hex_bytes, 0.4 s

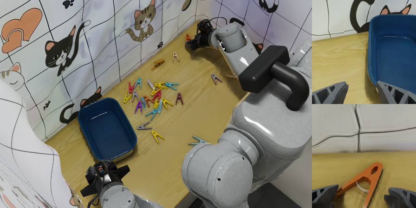R 156 1076 966, -50 65 58, 75 -1 66, 52. L -184 962 352, -42 57 71, 86 0 51, 30. Camera 1102, 0 86 51, 100 0 0

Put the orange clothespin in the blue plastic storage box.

8097FB91B80080080056D8008008008008008009FD
